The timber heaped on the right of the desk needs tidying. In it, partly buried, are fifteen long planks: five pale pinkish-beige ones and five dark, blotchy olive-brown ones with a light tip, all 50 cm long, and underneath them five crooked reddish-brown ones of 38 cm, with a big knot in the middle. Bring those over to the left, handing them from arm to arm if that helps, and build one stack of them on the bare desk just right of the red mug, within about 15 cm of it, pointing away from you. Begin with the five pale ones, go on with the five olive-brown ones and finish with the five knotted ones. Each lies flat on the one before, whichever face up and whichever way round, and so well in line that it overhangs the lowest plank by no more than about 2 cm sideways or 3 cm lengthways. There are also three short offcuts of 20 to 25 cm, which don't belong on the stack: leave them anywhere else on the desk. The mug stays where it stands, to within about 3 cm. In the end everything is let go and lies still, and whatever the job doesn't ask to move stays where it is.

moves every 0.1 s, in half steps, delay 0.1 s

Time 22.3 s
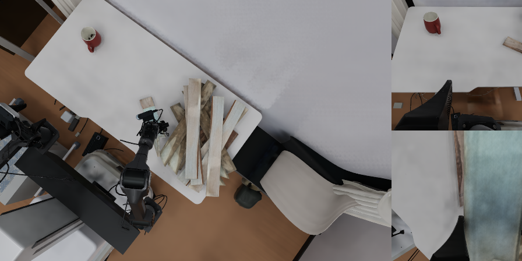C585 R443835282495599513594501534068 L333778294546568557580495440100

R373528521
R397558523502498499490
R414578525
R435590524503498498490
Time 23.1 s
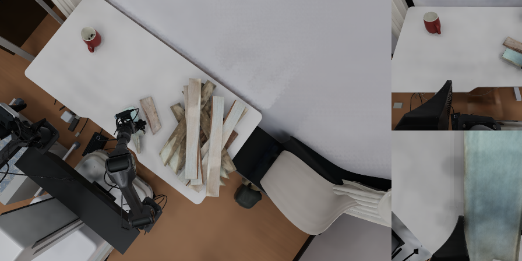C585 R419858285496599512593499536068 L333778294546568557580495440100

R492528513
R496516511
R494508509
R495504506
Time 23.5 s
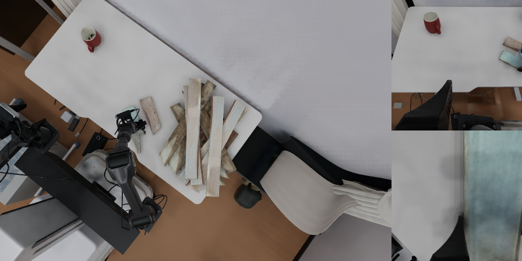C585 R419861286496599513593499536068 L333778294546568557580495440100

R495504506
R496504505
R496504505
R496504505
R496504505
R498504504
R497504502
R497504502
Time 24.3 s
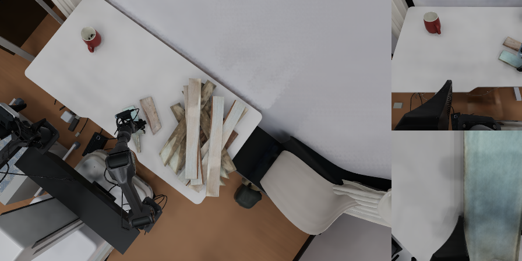C585 R418861286496599513593499536068 L333778294546568557580495440100

R498504501
R498504501
R499504498
R499504498
R499504498500498500533
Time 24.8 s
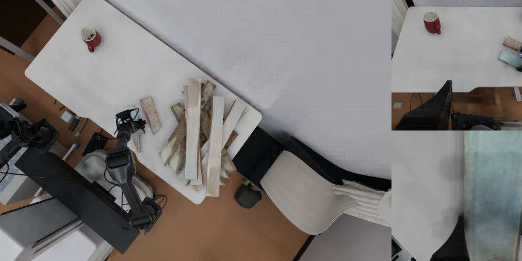C585 R418861287496599513593499536068 L333778294546568557580495440100

R500504500500498500533
R499504498500498500528
R501504492497500500508
R502504489
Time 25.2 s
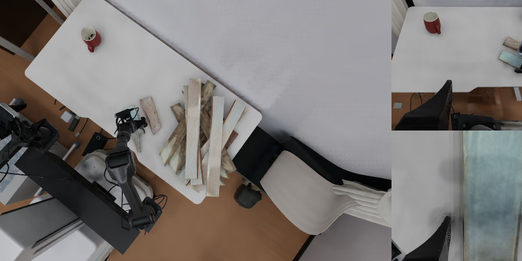C585 R418861288496599515593498536099 L333778294546568557580495440100

R502504489
R502504489
R502500489
R502494489
R503470488
R506448485
R523414480494504499500
R538388477494506499500
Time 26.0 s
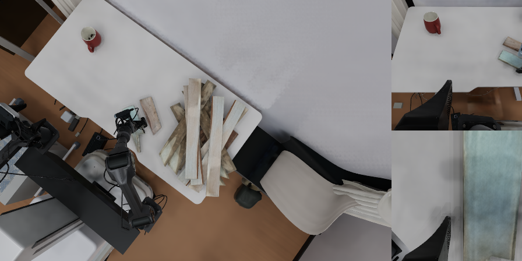C585 R418856287496599515593498536099 L333778294546568557580495440100

R563380468494512499500
R586384458492516499500
R604402449490520500500
R614416442490522500500
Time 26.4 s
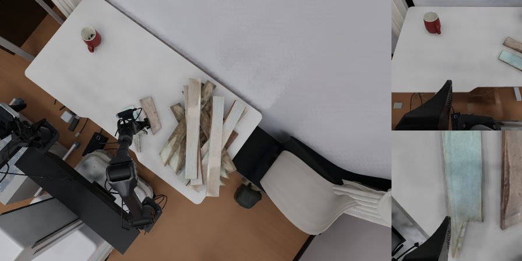C585 R430839283498599513595498530099 L333778294546568557580495440100

R623442437490520500500
R629458435490520500500
R634474432490520500500
R636480431490520500500
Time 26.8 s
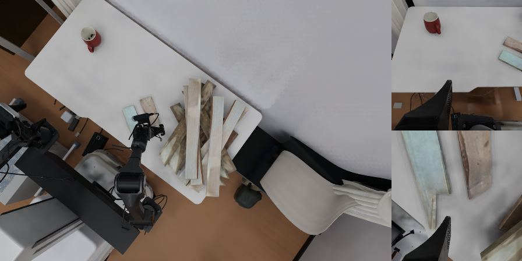C585 R450832274500600509598499518099 L333778294546568557580495440100

R636484431491520502500
R634484432491518502500
R634484432491518502500
R633482430491518502500
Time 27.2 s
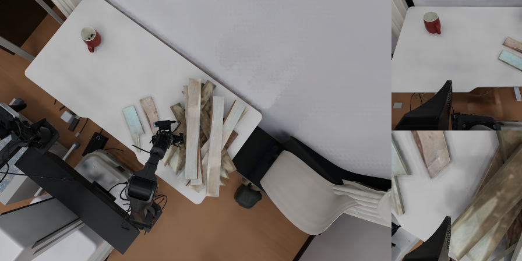C585 R473831264501600504600499507099 L333778294546568557580495440100

R622482436494518502500
R613482447494516502500
R586484461496510501500
R560488470497508502500
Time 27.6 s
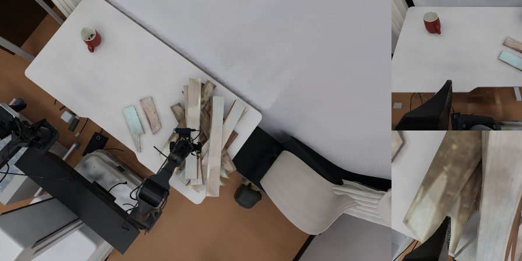C585 R492830256501600501600499497099 L333778294546568557580495440100

R530490480
R513490488
R502490493
R500490493
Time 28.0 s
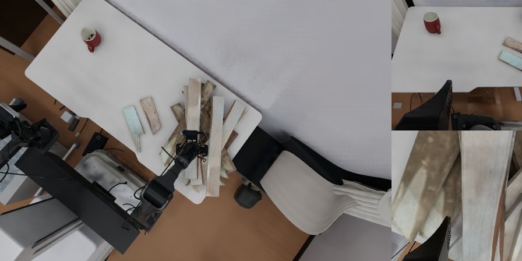C585 R496830254501600501600499496099 L333778294546568557580495440100

R500490493
R501490494
R499490496
R500490500
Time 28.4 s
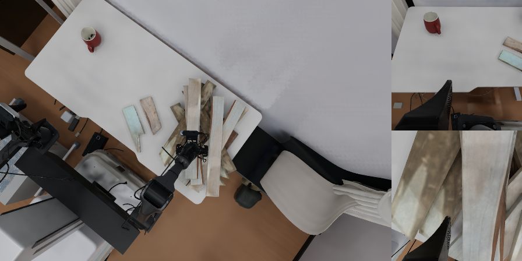C585 R496830253500600500600500496099 L333778294546568557580495440100

R501492502
R501494502
R501496502
hold
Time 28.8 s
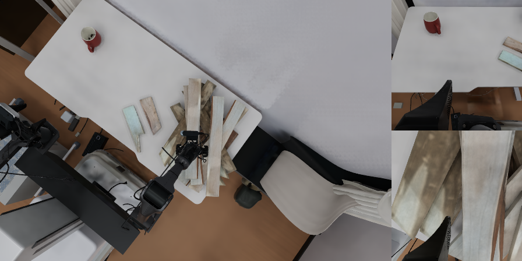C585 R496829253500600500600500496099 L333778294546568557580495440100

hold
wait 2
R500516500500500500491
R500530500500498500491
R500530500500498500495
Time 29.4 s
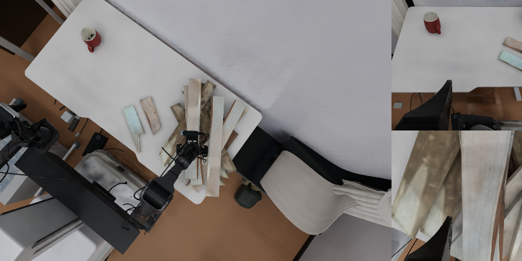C585 R496830253500600500600500496091 L333778294546568557580495440100

R499536498
R498538497
R498538497
R496536495
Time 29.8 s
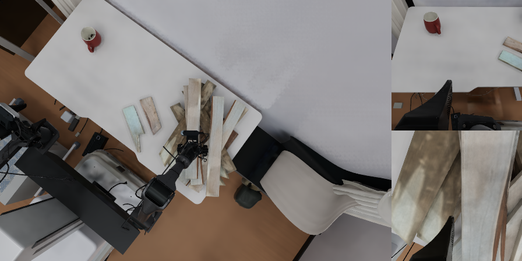C585 R496833254500600501600500497091 L333778294546568557580495440100

R495534494
R495530494
R495530494
R495532494
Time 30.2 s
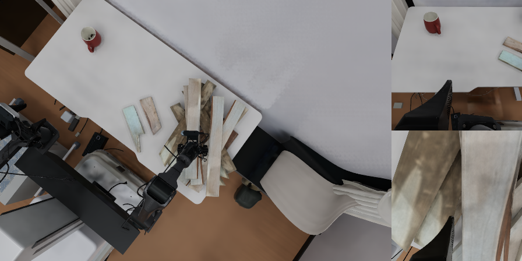C585 R496836254500600501600500497091 L333778294546568557580495440100

R495528494
R494522492
R494516492
R494516492
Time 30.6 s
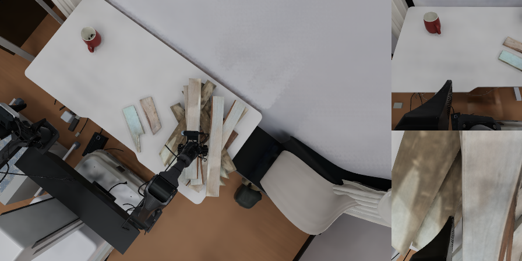C585 R496838254500600501600500497091 L333778294546568557580495440100

R495514494
R495514494
R495512494
R496508495
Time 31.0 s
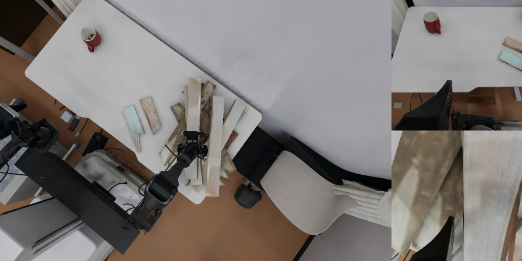C585 R496839253499600500600501497091 L333778294546568557580495440100

R497504500
hold
hold
hold
R500500500502500499460 L508488504496500501494
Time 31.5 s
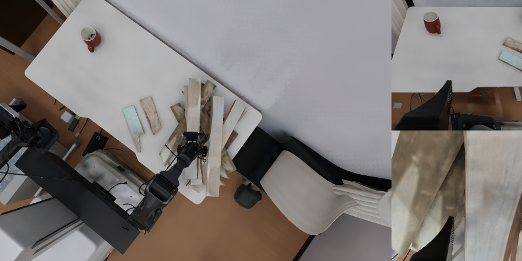C585 R496840253499600500600501497091 L333778294546568557580495440100

R500500500502500499460 L515478506491500502494
R500498500502500499460 L537452520481500502500
R498498501500500500460 L559432528473498500500
R500496500500500500460 L588422541466496501500
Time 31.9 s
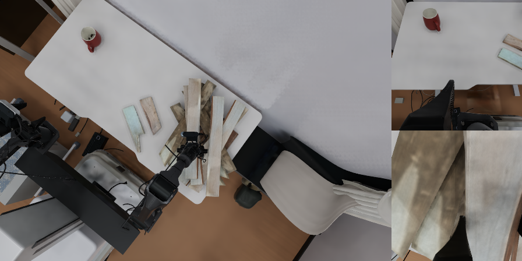C585 R496840253500600500600500497065 L336773296543575551581493441094

R500494500500500500460 L598428544464496502500
R500496500 L582450536474498502500
R500480500 L595464536475494504500
R500464500 L608472547474490509500
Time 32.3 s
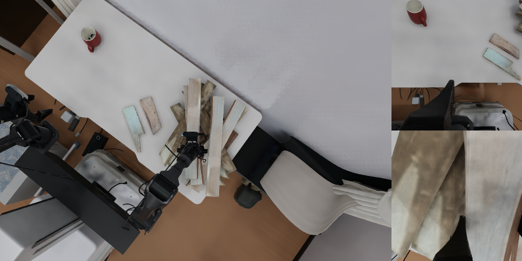C585 R496840253500600500600500497065 L351764301542583536581484443094

R485444504497502500490 L628486551471490512500
R472428509 L640498547473492510500
R440436520497508500490 L645520536473492510500
R413450528499510498490 L647534529474490509500
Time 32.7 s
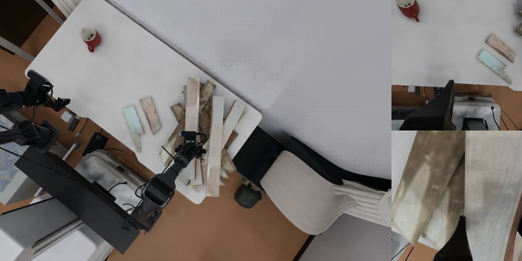C585 R491832254499600499600501495065 L372763310532591525585484450094

R383470531499514498490 L643550520477490512500
R367482533500516500490 L638560514478490511500
R360486537502518499490 L632572506481492512500
R360486540502518499490 L627582499482492513500
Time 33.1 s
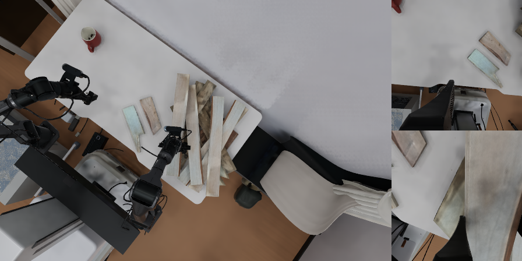C585 R470830258498600496599501488065 L394773313522596514589486456094

R358484541503520498490 L620594490482492513500
R361484542503520498490 L614600485485490514500
R361484545504520499490 L603606477485490514500
R362484549504518499490 L596612475488490514500
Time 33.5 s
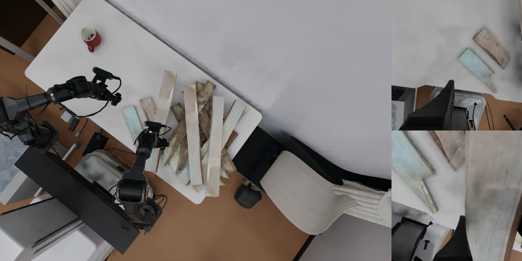C585 R445829264499600497598500479065 L412790312512599507592492461094

R368486547504518499490 L586618468488490514500
R374486542503516498490 L578622464491490514500
R404488535503514498490 L564614465491492512500
R430488530502510499490 L553604468493492510500
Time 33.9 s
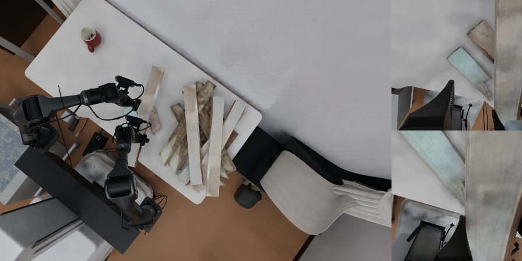C585 R424828269499600497596500472065 L424811307502600502594499465094

R466490521502506499490 L538584477495494506500
R488490517 L525568484497496502500
R498490511 L514550489
R501490512 L511540494
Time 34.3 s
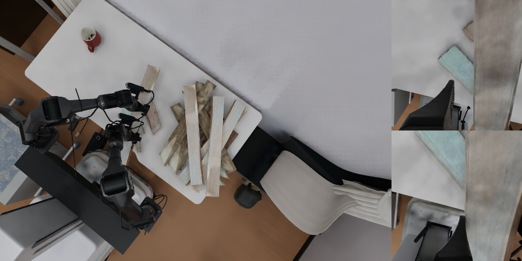C585 R419829271499600497595500470065 L428824305499600501594501466094

R501488512 L506528495
R501488512 L502524493
R503490510 L500516493
R502492509 L500510493
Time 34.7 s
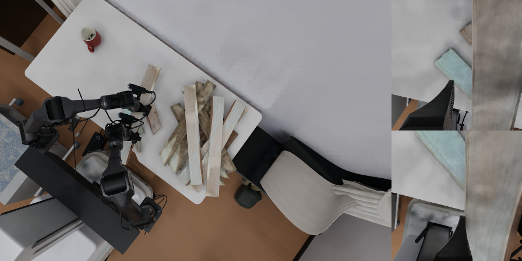C585 R419828272499600497595500469065 L429827305500600501594500466094

R501496504 L498506494
L498506494
L500506493
L500506493
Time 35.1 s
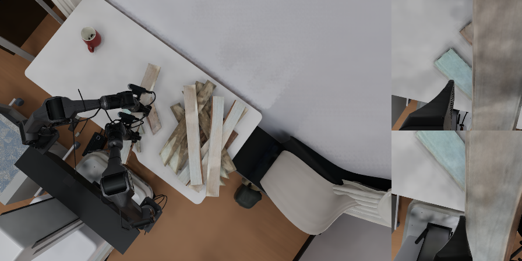C585 R420828272500600498595499469065 L429827305500600501594500467094

L499504496
L499502496
hold
hold
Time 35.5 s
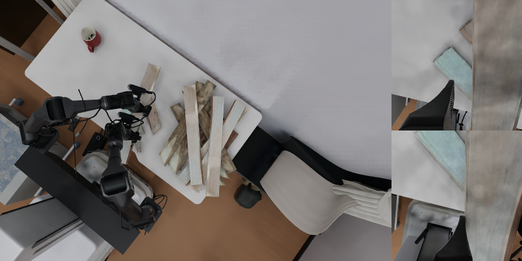C585 R420828272500600498595499469065 L429828304500600500594500467094

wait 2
L507504500498500501460
L515506496497500502460
L513504498497500502460
L507500500498500501460
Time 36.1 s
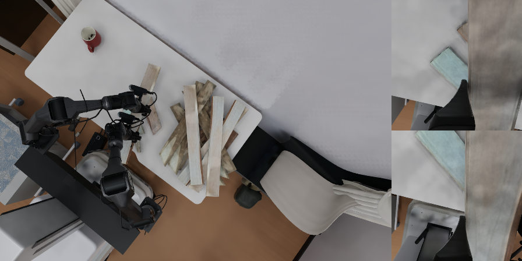C585 R420828272500600498595499468065 L431829304500600499594500466065

L502498499498498501460
L500498500498498501460
hold
hold
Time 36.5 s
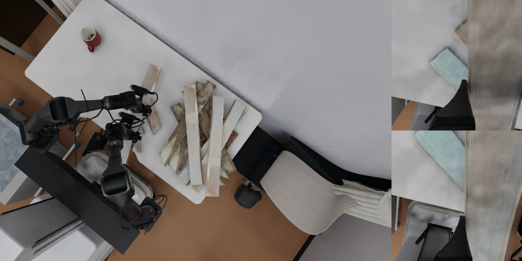C585 R420827272500600498595499468065 L431829304500600499594500466065

hold
hold
hold
hold
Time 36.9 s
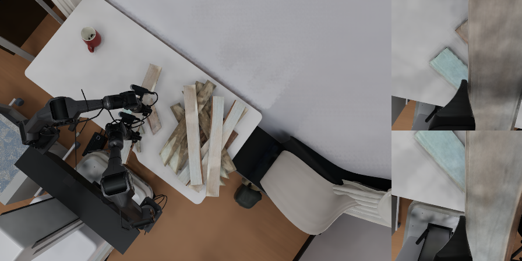C585 R420827272500600498595499468065 L431829304499600498594500466065

hold
R499500498500500500536
R499500498500500500536
R500500500500500500530
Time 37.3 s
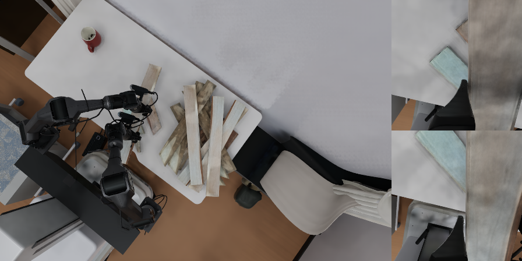C585 R419827272500600499595500469089 L431830304498600498595501469065

R509506498499502498510 L504492502
R510506500 L504490502
R509506498 L504490502
R509506498 L504492502
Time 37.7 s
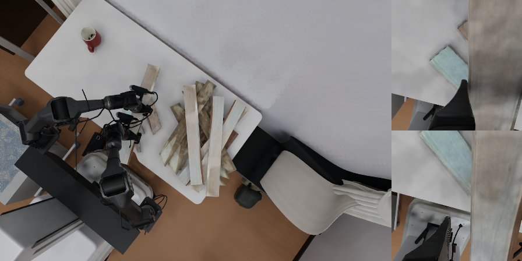C585 R419826272500600499595499470099 L431830304498600498595501469065

R509492498 L502492503
R509480496 L502494503
R529468488498498501500 L490500517
R547458482500494500500 L478508534502504499490
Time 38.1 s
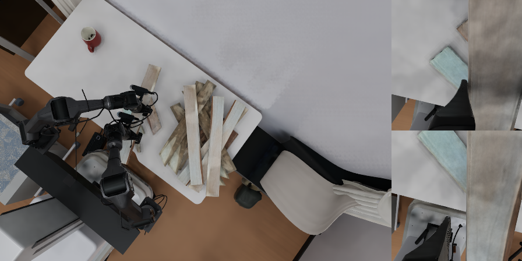C585 R420825272500600499595500469099 L431829304498600498594501467065

R584474469500488500500 L454524565502508499490
R611492454497484500500 L435536594503512500490
R630510447497480500500 L419544616503514500490
R636518451500478500500 L413546623503516500490
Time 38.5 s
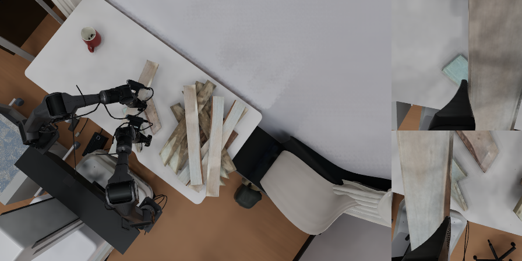C585 R437822266501600497597499476099 L422833315498600497592501462065

R636520455503478500500 L411546625503518500490
R636522455504476502500 L411546625503518500490
R636520455504476502500 L411546625503520500490
R638520454504476502500 L407550625503520500490
